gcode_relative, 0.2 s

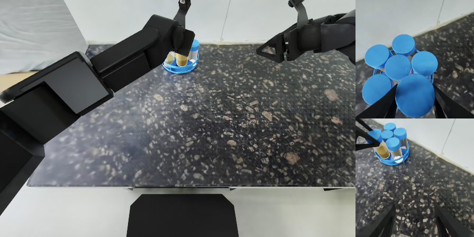R 623 -231 169, 58 48 -65, 62 -78 -2, 56. L 707 7 118, 67 -30 -68, -44 -90 -3, 47. Base. Camera 219 25 458, 50 0 -87, 0 -100 0

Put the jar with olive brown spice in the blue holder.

T1 G91 G1 X0.0 Y0.0 Z0.0 A0.0 B0.0 C0.0 S57.2
T2 G91 G1 X1.5 Y1.3 Z-6.6 A-0.2 B-0.3 C0.2 S2.4
